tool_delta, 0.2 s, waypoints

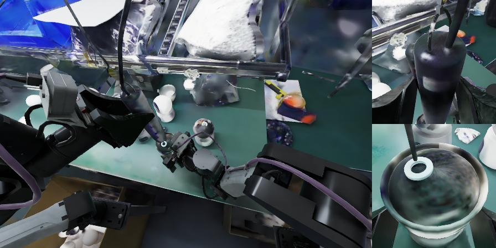R -122 519 201, -81 10 58, 58 0 82, 82. L -124 239 187, 77 -4 64, 64 0 -77, 46. Camera 695, -9 86 51, 99 11 0

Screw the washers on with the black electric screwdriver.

R500500500500500500484 L500500500500500500456
